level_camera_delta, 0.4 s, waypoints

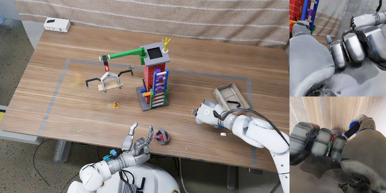R 256 945 416, 24 86 45, 74 14 -66, 41, tips -52 -137 235, -50 -190 235, -20 -143 134, 1 -143 131, 21 -149 124. L -6 919 361, 27 -49 83, 96 25 -16, 49, tips -70 137 220, -69 196 221, -32 149 122, -11 151 120, 9 156 112. Camera 1116, 0 88 48, 100 0 0

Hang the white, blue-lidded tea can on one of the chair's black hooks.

R350449508512447501459m500500500 L500500500500500500503t500501500i500500500
